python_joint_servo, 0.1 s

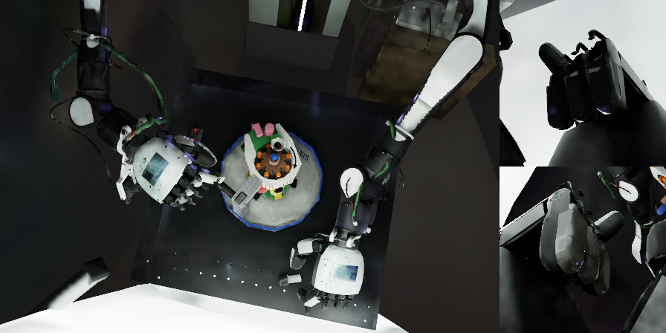R joints -18 -68 100 -56 57 28, 508 -92 221, -36 79 -49, -69 -58 -43, 24, tips 19 97 73, 20 48 77, 16 74 8, 35 72 0, 52 73 -14. L joints 26 -91 106 114 29 -95, 653 109 59, 35 -79 -50, 92 39 3, 37, tips 32 -100 70, 30 -36 71, 20 -72 11, 36 -69 -3, 50 -67 -14. Camera 735 22 1182, -25 -5 -97, -22 98 0
right.servo_j([-0.319, -1.191, 1.750, -0.975, 1.000, 0.487])
right.gripper.move(0.024)
right.move_thumb(0.019, 0.097, 0.073)
right.move_index(0.020, 0.048, 0.077)
right.move_middle(0.016, 0.074, 0.008)
right.move_ring(0.035, 0.072, 0.000)
right.move_little(0.052, 0.073, -0.014)
left.servo_j([0.454, -1.586, 1.857, 1.981, 0.509, -1.660])
left.gripper.move(0.037)
left.move_thumb(0.032, -0.100, 0.070)
left.move_index(0.030, -0.036, 0.071)
left.move_middle(0.020, -0.072, 0.011)
left.move_ring(0.036, -0.069, -0.003)
left.move_little(0.050, -0.067, -0.014)

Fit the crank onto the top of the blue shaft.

right.gripper.move(0.030)
right.move_index(0.020, 0.049, 0.076)
left.servo_j([0.455, -1.593, 1.864, 1.982, 0.498, -1.656])
left.gripper.move(0.035)
left.move_index(0.030, -0.035, 0.071)
left.move_middle(0.021, -0.072, 0.011)
